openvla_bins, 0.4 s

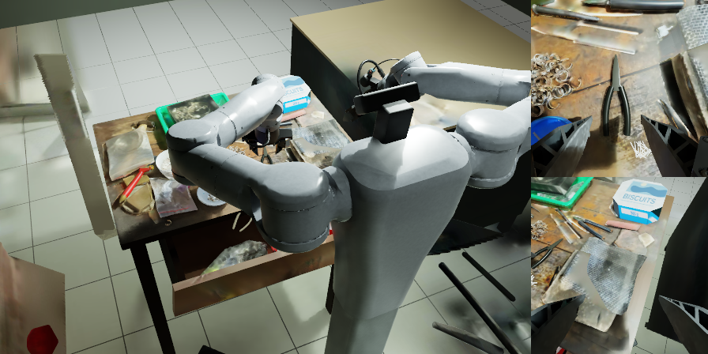R 257 -183 1394, -41 26 87, 74 -46 49, 78. L 4 -66 1421, -2 52 86, 100 -5 5, 52. Camera 984, 0 -72 -69

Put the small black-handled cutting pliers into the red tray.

128 128 128 128 128 128 255 128 132 140 128 127 127 169
